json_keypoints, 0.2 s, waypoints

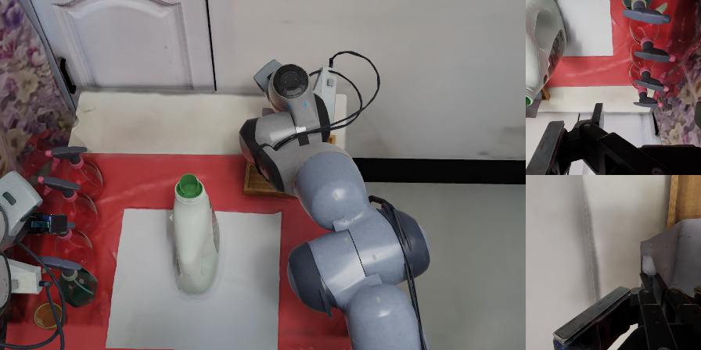R 807 -82 123, 44 -2 -90, -90 2 -44, 8. L 352 362 395, 48 -2 -88, -1 100 -3, 87. Camera -141 -60 1420, 51 2 -86, 5 -100 0
{"right": {"points": [753.4, -80.0, 230.6, 819.3, -82.3, 129.4, 793.8, -81.6, 116.8]}, "left": {"points": [294.3, 364.4, 500.1, 351.5, 416.0, 393.6, 352.6, 308.7, 396.3]}}

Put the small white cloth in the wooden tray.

{"right": {"points": [694.2, -84.7, 225.8, 760.4, -86.5, 125.2, 742.9, -86.0, 115.7]}, "left": {"points": [294.3, 364.4, 500.1, 351.5, 416.3, 393.6, 352.6, 308.3, 396.3]}}
